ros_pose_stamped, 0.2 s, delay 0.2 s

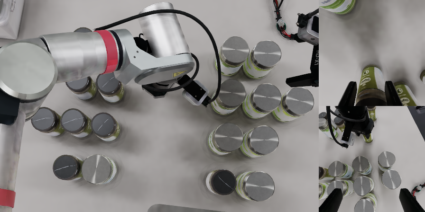R 428 -227 246, -1 64 -77, 98 -14 -13, 87. L 401 31 92, 0 0 -100, -86 50 0, 42. Camera 170 14 967, 18 2 -98, 12 -99 0
right_pose: {position: {x: 0.4276, y: -0.2266, z: 0.2459}, orientation: {x: -0.725, y: -0.598, z: -0.214, w: 0.267}}
right_gripper: {position: 0.0869}
left_pose: {position: {x: 0.4009, y: 0.0306, z: 0.0916}, orientation: {x: -0.498, y: 0.867, z: -0.001, w: 0.001}}
left_gripper: {position: 0.0418}

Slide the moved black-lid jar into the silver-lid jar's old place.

right_pose: {position: {x: 0.4279, y: -0.2266, z: 0.2460}, orientation: {x: -0.725, y: -0.598, z: -0.214, w: 0.266}}
right_gripper: {position: 0.0880}
left_pose: {position: {x: 0.4049, y: 0.0424, z: 0.0750}, orientation: {x: -0.498, y: 0.867, z: 0.001, w: 0.000}}
left_gripper: {position: 0.0415}
